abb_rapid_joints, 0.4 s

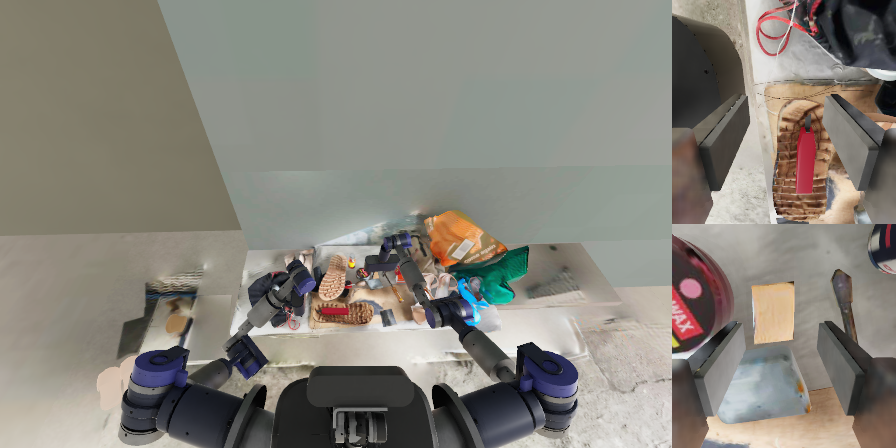R joints 150 -90 -86 -28 -2 82 9, 662 -189 36, 10 1 -99, 7 -100 0, 44. L joints 50 96 -58 -90 -21 124 -146, 431 167 170, 0 0 -100, 100 -1 0, 44. Camera -108 40 1339, 65 -1 -76, -1 -100 1
T_ROB_R: MoveAbsJ [150.1,-89.5,-86.4,-28.3,-1.7,82.0,9.3], vmax, fine, tool0;
T_ROB_R: g_MoveTo 44.4;
T_ROB_L: MoveAbsJ [49.9,96.3,-57.9,-89.7,-21.1,124.0,-146.4], vmax, fine, tool0;
T_ROB_L: g_MoveTo 43.6;

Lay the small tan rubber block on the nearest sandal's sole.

T_ROB_R: MoveAbsJ [150.5,-89.4,-86.4,-27.0,-1.7,81.2,9.4], vmax, fine, tool0;
T_ROB_R: g_MoveTo 43.2;
T_ROB_L: g_MoveTo 41.9;
